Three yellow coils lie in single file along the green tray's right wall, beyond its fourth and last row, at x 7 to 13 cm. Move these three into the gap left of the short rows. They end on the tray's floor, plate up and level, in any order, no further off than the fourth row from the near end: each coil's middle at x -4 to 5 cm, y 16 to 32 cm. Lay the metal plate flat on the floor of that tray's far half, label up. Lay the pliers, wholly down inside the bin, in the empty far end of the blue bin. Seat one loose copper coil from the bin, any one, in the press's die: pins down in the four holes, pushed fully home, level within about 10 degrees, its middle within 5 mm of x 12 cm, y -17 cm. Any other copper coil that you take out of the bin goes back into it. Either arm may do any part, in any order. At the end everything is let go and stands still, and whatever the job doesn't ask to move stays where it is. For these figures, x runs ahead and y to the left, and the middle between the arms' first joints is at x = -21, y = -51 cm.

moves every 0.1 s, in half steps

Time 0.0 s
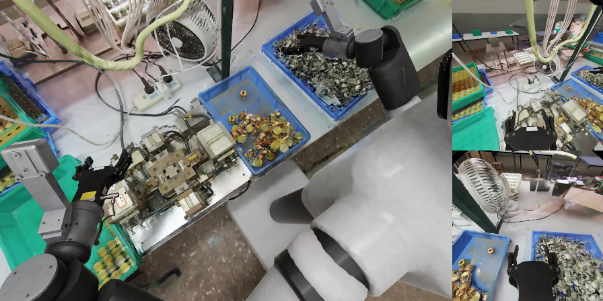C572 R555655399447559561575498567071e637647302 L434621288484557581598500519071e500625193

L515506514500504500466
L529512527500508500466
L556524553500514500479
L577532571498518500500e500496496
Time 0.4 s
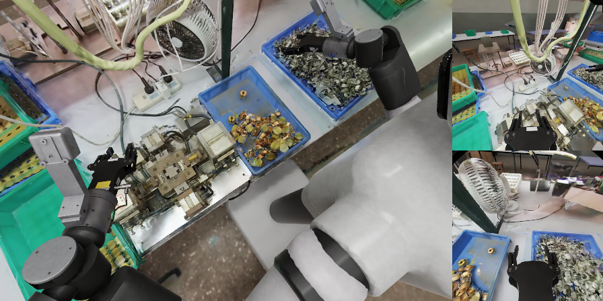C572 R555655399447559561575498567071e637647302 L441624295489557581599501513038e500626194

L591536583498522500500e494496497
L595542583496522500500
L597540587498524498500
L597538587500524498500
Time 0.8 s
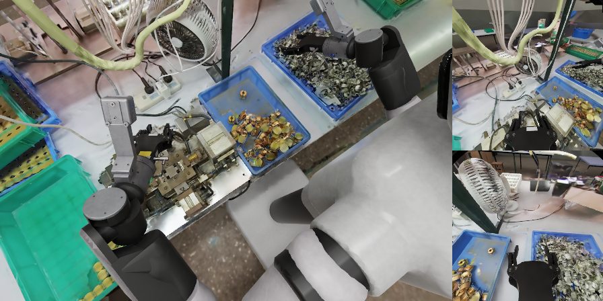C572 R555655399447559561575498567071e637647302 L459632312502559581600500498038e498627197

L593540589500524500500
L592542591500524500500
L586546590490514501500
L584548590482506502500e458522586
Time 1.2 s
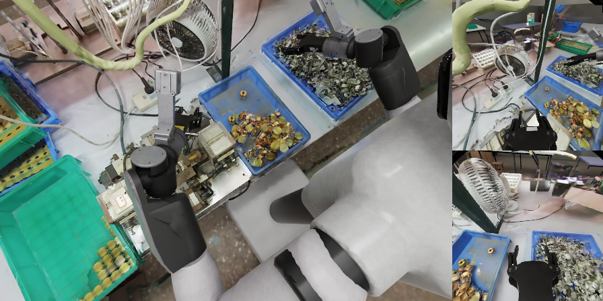C572 R555655399447559561575498567071e637647302 L476643330510563577599500487038e492631208

L588544594482504502500e466528607
L584548596480504502500
L584548598480504502500
L572558595475504507500e408444624
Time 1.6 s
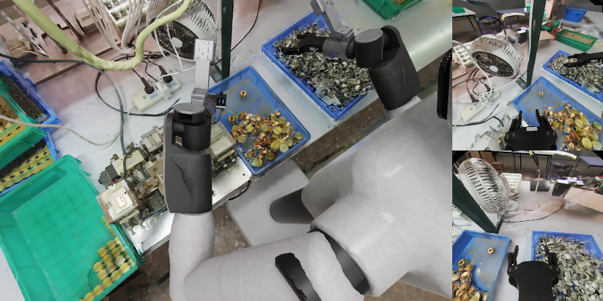C572 R555655399447559561575498567071e637647302 L492651348511572568599497486038e482631228

L576570597471502509500e437456648
L575572599471502511500e472468660
L577578589475502509500e514492642
L566580576481500506500
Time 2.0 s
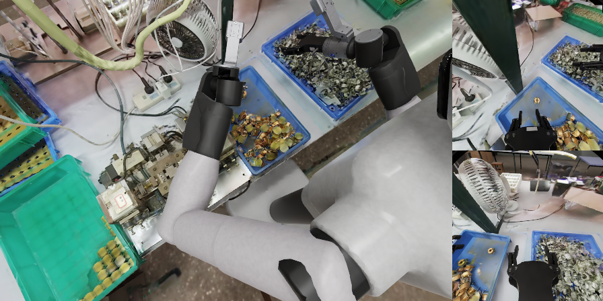C572 R555655399447559561575498567071e637647302 L506667365507584554599500487038e478626254

L558590553482498502500
L554592542482498502500
L539570529488498501500e524492555
L526546519492498501500e507484541
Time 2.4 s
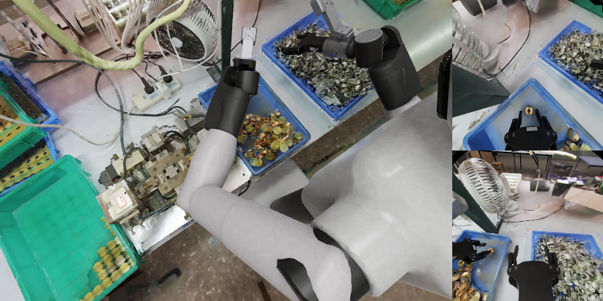C572 R555655399447559561575498567071e637647302 L516683372506589545599499489038e486628267

L505522511496500504500
L504506504
hold
hold
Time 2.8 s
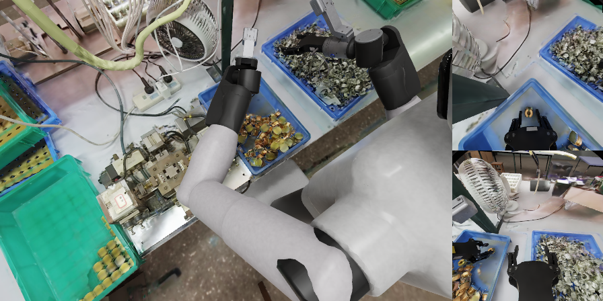C572 R555655399447559561575498567071e637647302 L517685373505590543599500489038e486626269

hold
L498516498
L498532496
L497538492
L499536494e487486505
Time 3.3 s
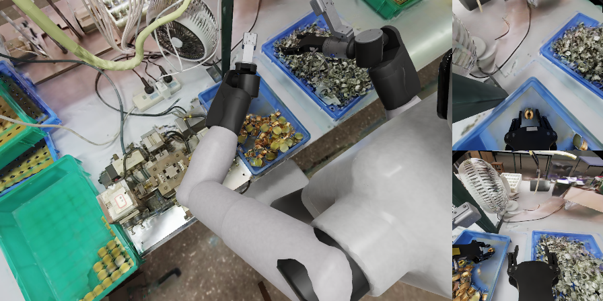C572 R555655399447559561575498567071e637647302 L517690373506590544599499489038e486626269

L498522496498498502476e487486507
L490506499500500504476
L496500502502500500486
L498500498500500500490
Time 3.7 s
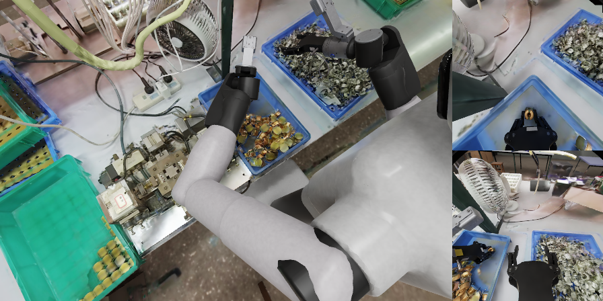C572 R555655399447559561575498567071e637647302 L516692373505590544599500489025e484625270

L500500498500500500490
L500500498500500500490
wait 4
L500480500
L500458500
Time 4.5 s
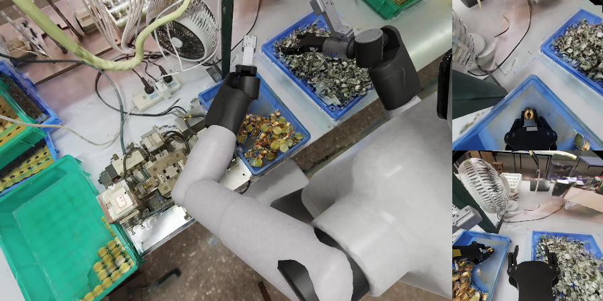C572 R555655399447559561575498567071e637647302 L516691372504590543599500489025e484625269

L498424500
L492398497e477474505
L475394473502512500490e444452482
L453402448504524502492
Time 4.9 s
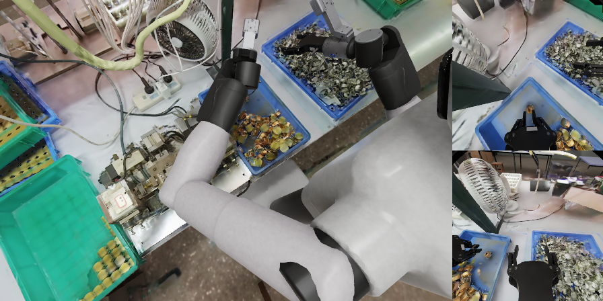C572 R555655399447559561575498567071e637647302 L515672367508590542598499483015e477619267

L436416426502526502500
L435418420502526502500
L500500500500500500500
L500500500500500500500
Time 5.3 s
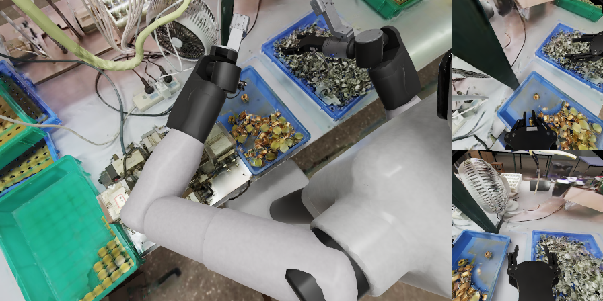C572 R555655399447559561575498567071e637647302 L505662360510589543597501475015e466608258

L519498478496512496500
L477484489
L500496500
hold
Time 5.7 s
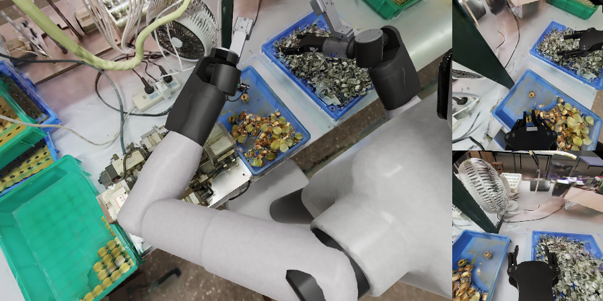C572 R555655399447559561575498567071e637647302 L508662357515590541595498470015e465608257

hold
hold
L505514509500488500540
L512530515500478500540
L538558524498466498528e534536536
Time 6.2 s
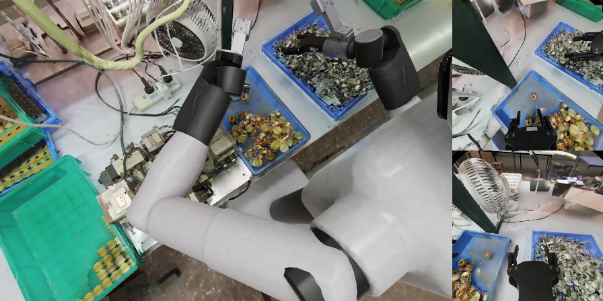C572 R555655399447559561575498567071e637647302 L509665360509590543598499483050e469612260

L547574533498454500508e547540552
L551584532498454502500
L555582532498454500500
L544566523498466498500
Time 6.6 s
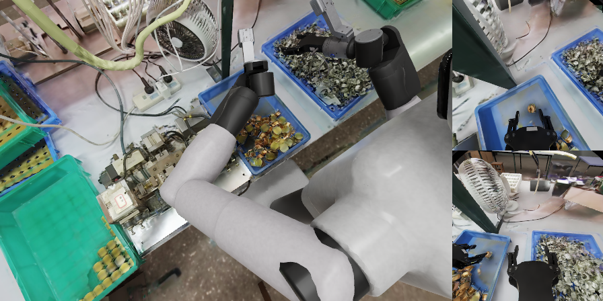C572 R555655399447559561575498567071e637647302 L515679366493590544599501514055e479620269

L534546516498478498500
L513524506498488500500
L512510499
L504502498
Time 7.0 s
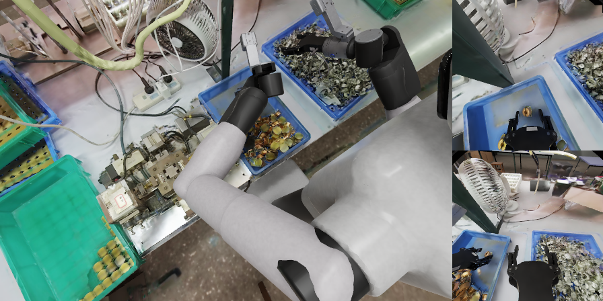C572 R555655399447559561575498567071e637647302 L519684368490590543597500524055e485624272

L504502498
L504502500
L504502500
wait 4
L500522498
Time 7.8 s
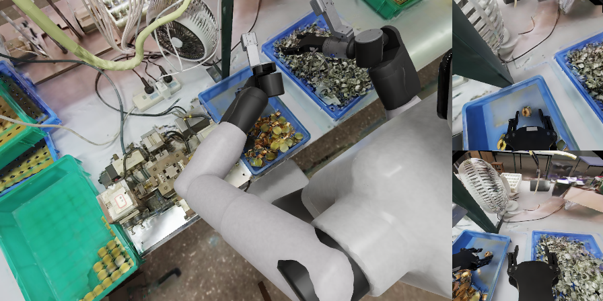C572 R555655399447559561575498567071e637647302 L519685369490590543597500524055e486624272

L500544498
L501548494
L500538496
L500520500500500500477
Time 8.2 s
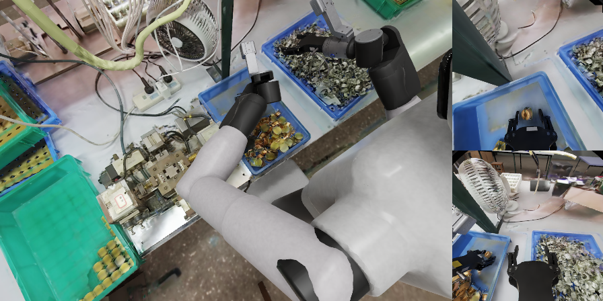C572 R555655399447559561575498567071e637647302 L519693368490590542597500524050e487626271

L500508500500500500477
L502500500500502500486
hold
hold
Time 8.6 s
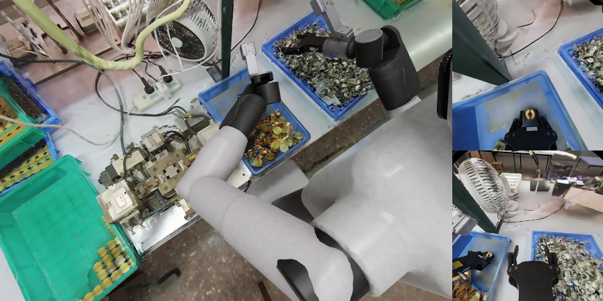C572 R555655399447559561575498567071e637647302 L519693368490590542597500524032e487626271

hold
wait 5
L500494504
L501490506
L502492504500498500481
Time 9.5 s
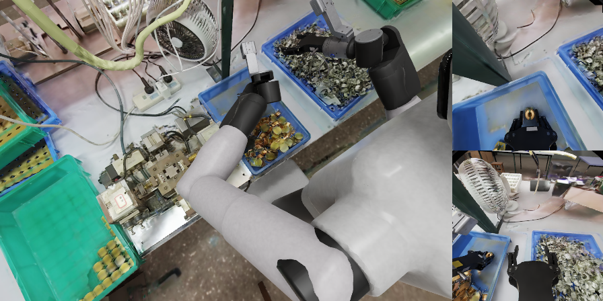C572 R555655399447559561575498567071e637647302 L519692368490590542597500523029e487625272

L502496502500498500481
L502498500500498500488
L502500500500500500490
L504500502500500500490
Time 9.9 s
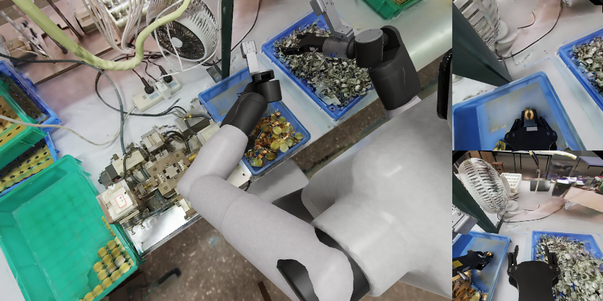C572 R555655399447559561575498567071e637647302 L519692369489590542597501524024e487625272

L504500500500500500490
hold
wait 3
L500480500
L500458500
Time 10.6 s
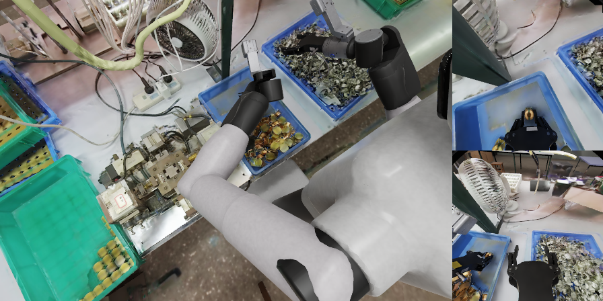C572 R555655399447559561575498567071e637647302 L520691368489590542597501524024e487625272

L496422502
L488398499
L468394478504518500490
L447404456504538500490
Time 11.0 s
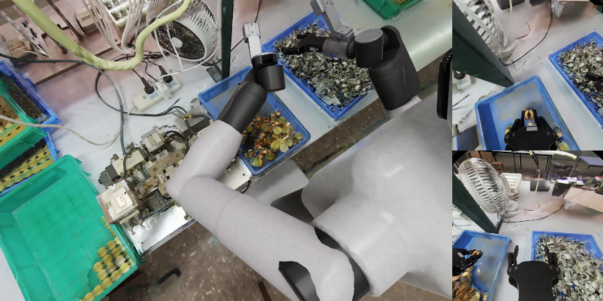C572 R555655399447559561575498567071e637647302 L518672364494590542599500513024e479619269

L423414437502542502490
L419416433502544502490e402408408
L418426424502544502490e417408396
L411438418502542504490
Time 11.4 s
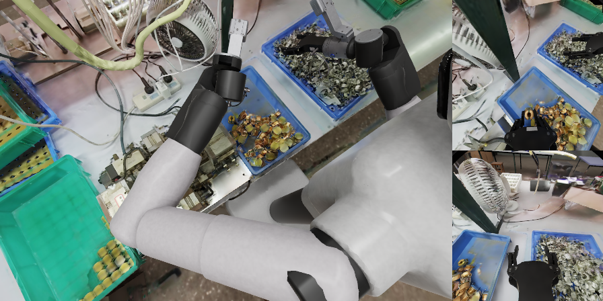C572 R555655399447559561575498567071e637647302 L504657350509590543598500480024e463604251

L420460404502538502490
L422472391500540502490e465392363
L418486370498546502490e479380351
L408492351498550504490e500386339
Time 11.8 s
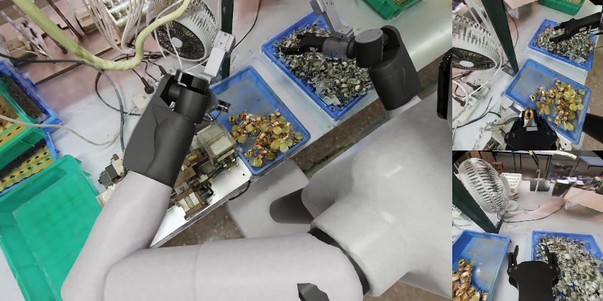C572 R555655399447559561575498567071e637647302 L493653336519589542591501458024e458591231

L404498332496554504490e521406333
L401502320494558503490e538426341
L399510322492556503490e545446364
L396516337493548505490e544464394
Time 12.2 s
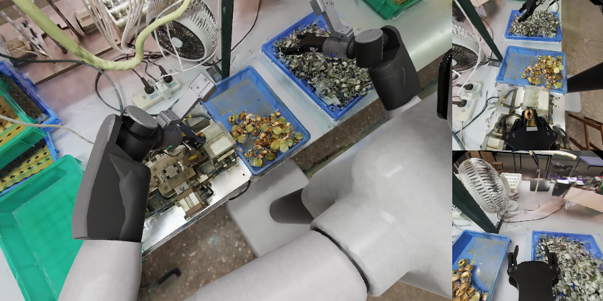C572 R555655399447559561575498567071e637647302 L478653308531589532569502428024e462579208

L396530384496528504490
L408540419498518500490
L424544441498512500490
L438540457498508500490
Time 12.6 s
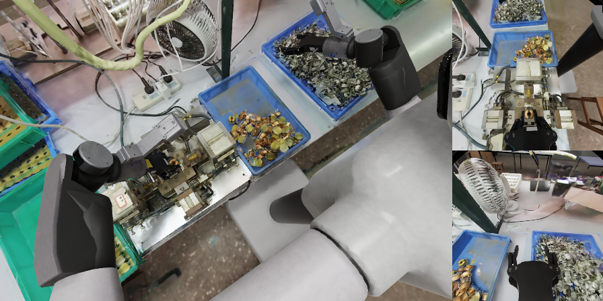C572 R555655399447559561575498567071e637647302 L461660292535590527557502418024e465577201

L468534476
L489534491
L500520498
L500508496
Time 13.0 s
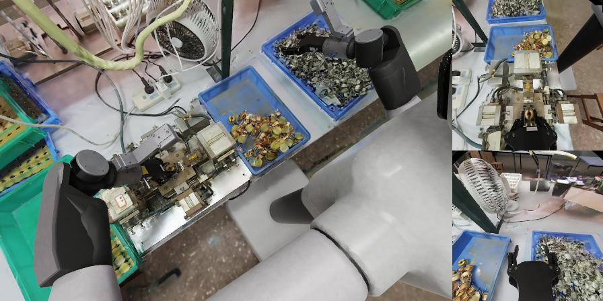C572 R555655399447559561575498567071e637647302 L458665290535590526557501418024e464578202

hold
hold
L496504498
L494508495
L496508496498498500490
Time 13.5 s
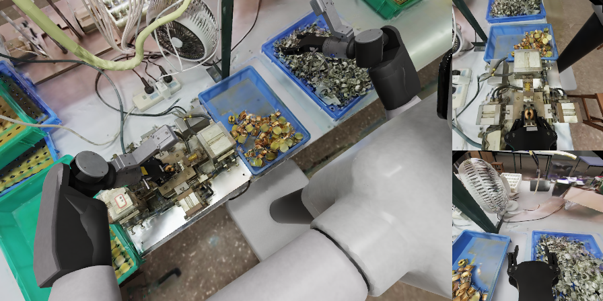C572 R555655399447559561575498567071e637647302 L458665290535590526557501418024e465578202

L498508496
L498508498
L498510500
L500506500
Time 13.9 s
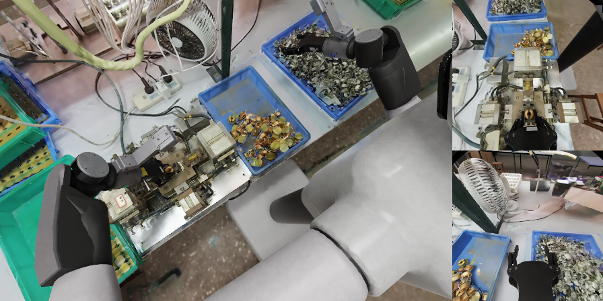C572 R555655399447559561575498567071e637647302 L457667290535590525557501418024e464578203

L500508500
L500510500
L500506498
L500506498
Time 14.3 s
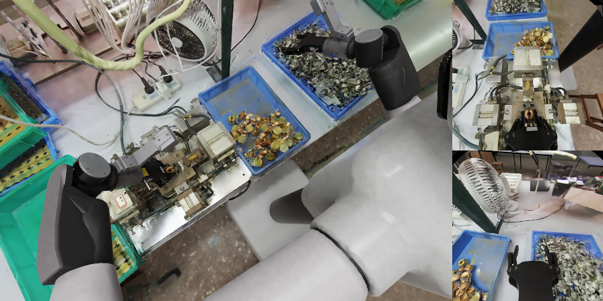C572 R555655399447559561575498567071e637647302 L457668290535590525557501418024e464578203

L500508500
L500508500
L500508500
L500500500
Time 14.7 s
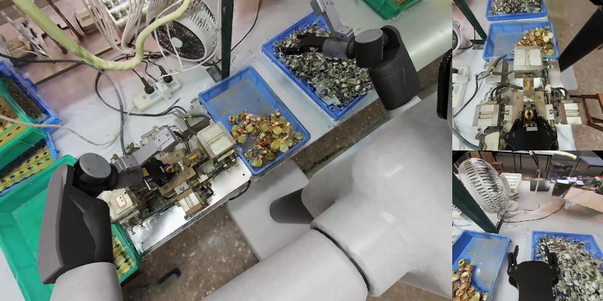C572 R555655399447559561575498567071e637647302 L457669290535590526557501418024e464579203

L500500500
hold
hold
hold
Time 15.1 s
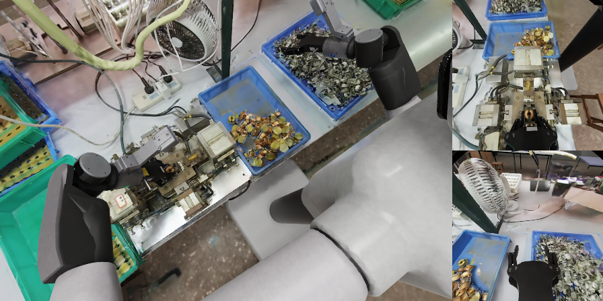C572 R555655399447559561575498567071e637647302 L457669290535590526557501418024e464579203

L500500500500500500514
L500500500500500500513
L500500500500500500509
hold
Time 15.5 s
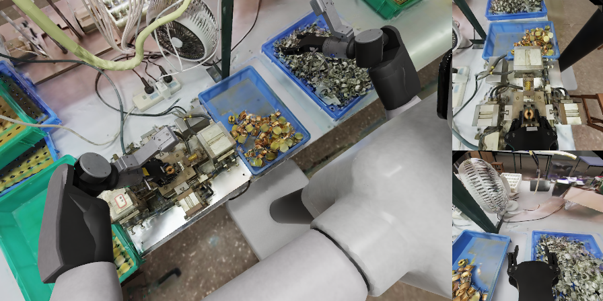C572 R555655399447559561575498567071e637647302 L457669290535590525557501418036e464578203

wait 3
L500478500
L500458500
L486444496502484500523
L473444489500468502523
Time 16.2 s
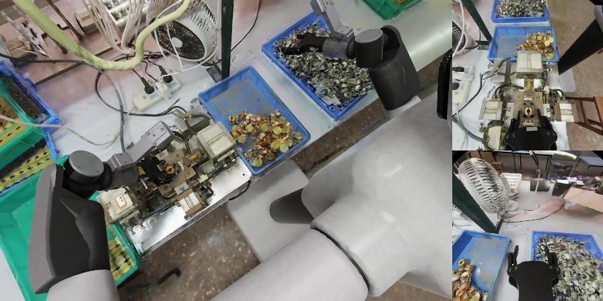C572 R555655399447559561575498567071e637647302 L456661289534590527563500423050e466577200

L464454478498456502514
L462460478498450502500
L459472473496448502500
L459478473496448502500
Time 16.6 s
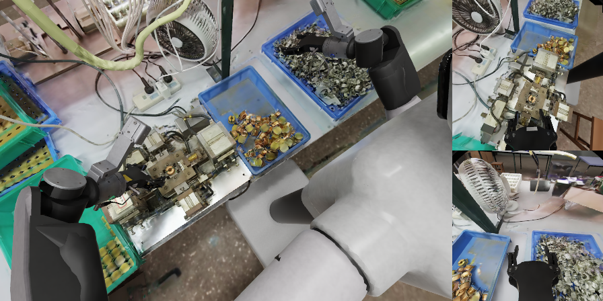C572 R555655399447559561575498567071e637647302 L449655285523591534584498447058e471574193

L461486471496448502500
L461492471496448502500
L461498469494448501500
L463502470494448501500e518482484
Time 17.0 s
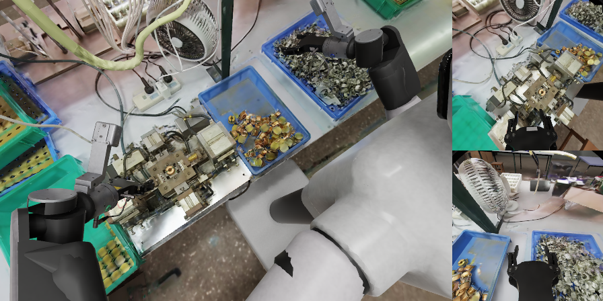C572 R555655399447559561575498567071e637647302 L440653279507593537599497488058e476572187

L463504470496450502500e515482488
L464508464494450501500
L464506464494448501500
L463504468494448501500
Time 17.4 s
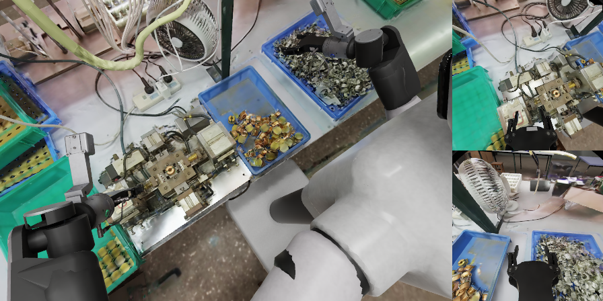C572 R555655399447559561575498567071e637647302 L432655272493594533596498527058e479570185

L465504472494452501500
L467502474496456502500
L474500483498468502500
L481500488498478500500e495488506
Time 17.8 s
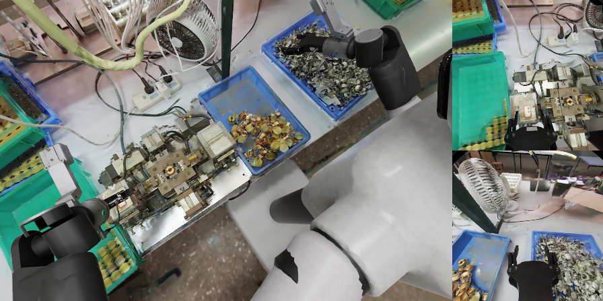C572 R555655399447559561575498567071e637647302 L426655268484595527586500552058e479572184

L492500495500490500500e495486506
L496504496
hold
hold
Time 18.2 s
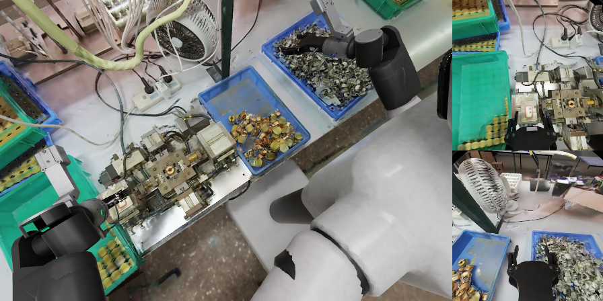C572 R555655399447559561575498567071e637647302 L425656267483595526583500555058e478570185

hold
L500504498
L500506498
L500510498498498500500
L500510498
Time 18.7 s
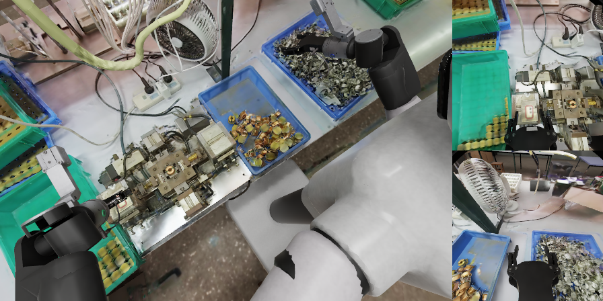C572 R555655399447559561575498567071e637647302 L425657267482595526583500556058e478570185

L502508500500498500500
L500508498
L502510498500498498500
L502510498
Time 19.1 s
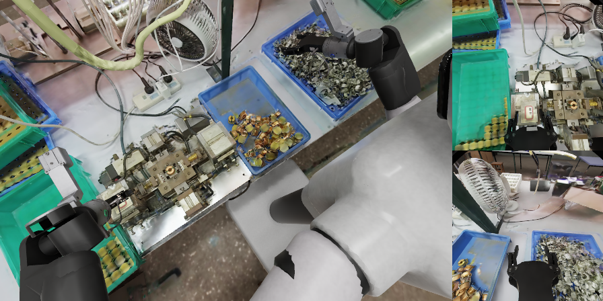C572 R555655399447559561575498567071e637647302 L425658267482595526582500557058e478570186

L500510498498498500500e495488508
L500510498e493488507
L500512498
L500512500
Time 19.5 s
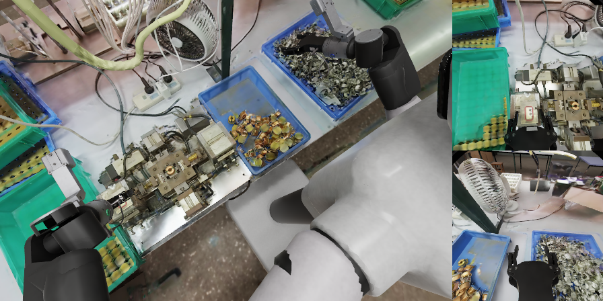C572 R555655399447559561575498567071e637647302 L425660267482595525582500557058e477569186

L498506500
L500508498
L500510500
L500510498
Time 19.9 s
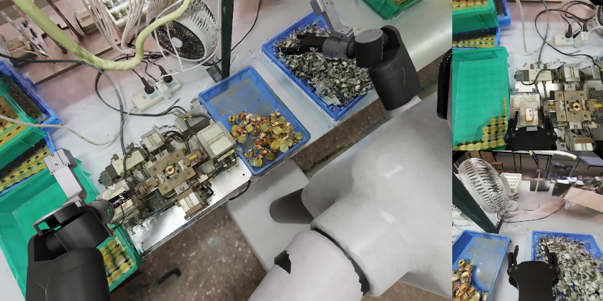C572 R555655399447559561575498567071e637647302 L425661267482595525582500557058e477569187

L500508498
L502510496
L500500500500500500500
hold
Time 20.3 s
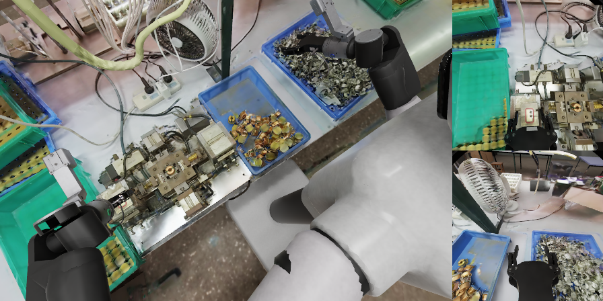C572 R555655399447559561575498567071e637647302 L425661267481595525582501557058e477569187

hold
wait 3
L500500500500500500478
L500500500500500500478
L500500500500500500486
